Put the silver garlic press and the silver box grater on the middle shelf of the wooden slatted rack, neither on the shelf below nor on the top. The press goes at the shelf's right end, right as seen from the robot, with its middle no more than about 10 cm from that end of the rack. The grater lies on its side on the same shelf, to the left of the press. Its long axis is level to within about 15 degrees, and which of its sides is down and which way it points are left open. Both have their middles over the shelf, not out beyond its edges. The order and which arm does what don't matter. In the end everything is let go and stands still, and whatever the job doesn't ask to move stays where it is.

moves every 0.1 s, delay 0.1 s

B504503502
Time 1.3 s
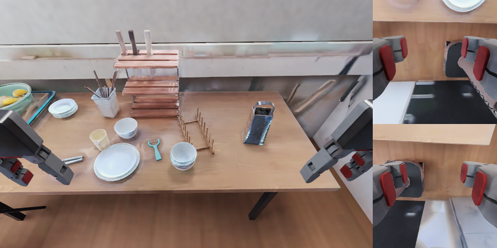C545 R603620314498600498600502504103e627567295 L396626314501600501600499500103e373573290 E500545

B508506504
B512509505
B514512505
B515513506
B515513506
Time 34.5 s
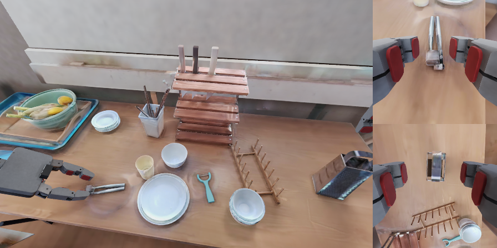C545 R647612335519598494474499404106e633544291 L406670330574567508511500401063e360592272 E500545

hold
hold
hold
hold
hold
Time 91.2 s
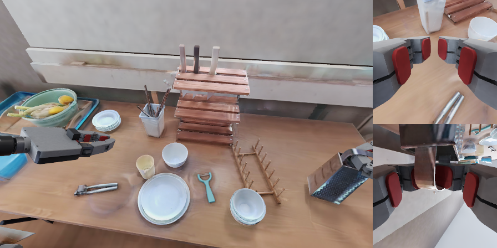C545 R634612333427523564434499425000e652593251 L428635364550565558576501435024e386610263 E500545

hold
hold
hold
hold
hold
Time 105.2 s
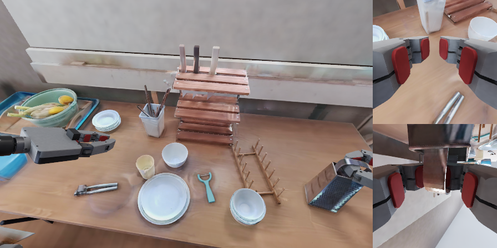C545 R634622333427523564434499425000e652594250 L428635364550565558576501435023e386610263 E500545

hold
hold
hold
hold
hold
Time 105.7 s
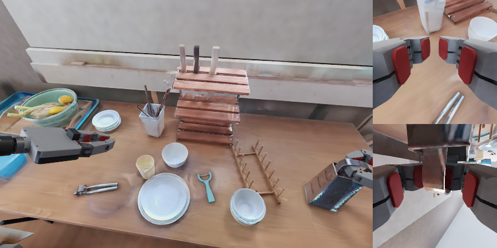C545 R634622333427523564434499425000e652594250 L428635364550565558576501435022e386610263 E500545

hold
hold
hold
hold
hold
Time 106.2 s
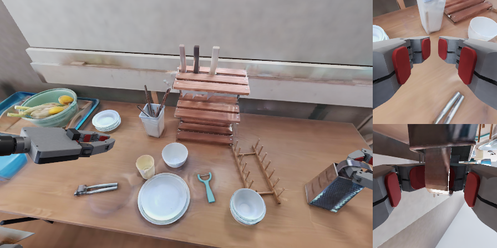C545 R634622333427523564434499425000e652594250 L428635364550565558576501435024e386610263 E500545

hold
hold
hold
hold
hold
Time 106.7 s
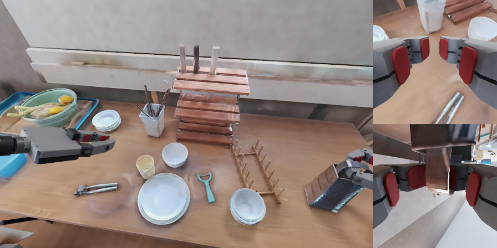C545 R634622333427523564434499425000e652594250 L428635364550565558576501435024e386610263 E500545

hold
hold
hold
hold
hold
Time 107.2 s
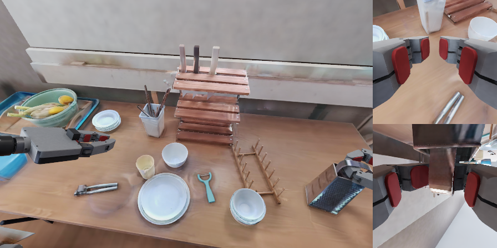C545 R634622333427523564434499425000e652594250 L428635364550565558576501435022e386610263 E500545

hold
hold
hold
hold
hold
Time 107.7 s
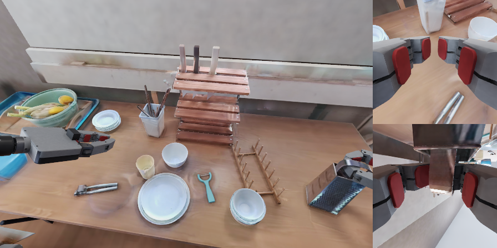C545 R634622333427523564434499425000e652594250 L428635364550565558576501435024e386610263 E500545

hold
hold
hold
hold
hold
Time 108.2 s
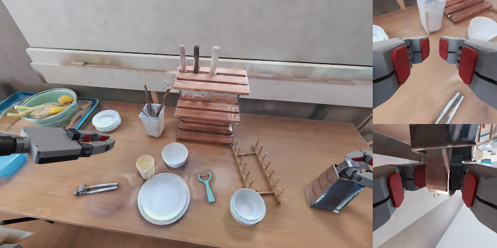C545 R634622333427523564434499425000e652594250 L428635364550565558576501435024e386610263 E500545

hold
hold
hold
hold
hold
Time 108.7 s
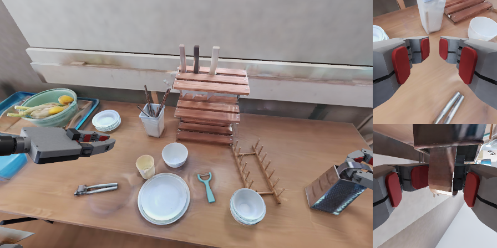C545 R634622333427523564434499425000e652594250 L428635364550565558576501435022e386610263 E500545

hold
hold
hold
hold
hold
